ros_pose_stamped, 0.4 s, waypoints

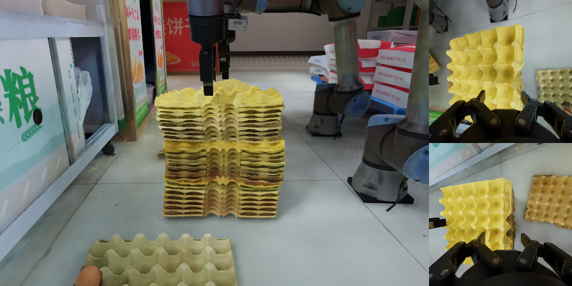R 471 178 331, -4 37 -93, -5 -93 -37, 87. L 500 415 332, -2 -26 -97, 0 97 -26, 87. Camera 443 1166 453, 6 -94 -33, -100 -6 0
right_pose: {position: {x: 0.4712, y: 0.1778, z: 0.3309}, orientation: {x: -0.982, y: 0.020, z: 0.022, w: 0.188}}
right_gripper: {position: 0.0872}
left_pose: {position: {x: 0.5001, y: 0.4150, z: 0.3324}, orientation: {x: 0.000, y: -0.991, z: 0.131, w: 0.009}}
left_gripper: {position: 0.0873}

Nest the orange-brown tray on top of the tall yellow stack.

right_pose: {position: {x: 0.5283, y: 0.0610, z: 0.3009}, orientation: {x: -0.990, y: 0.044, z: 0.047, w: 0.124}}
right_gripper: {position: 0.0833}
left_pose: {position: {x: 0.4883, y: 0.4444, z: 0.3824}, orientation: {x: 0.000, y: -0.991, z: 0.131, w: 0.008}}
left_gripper: {position: 0.0876}
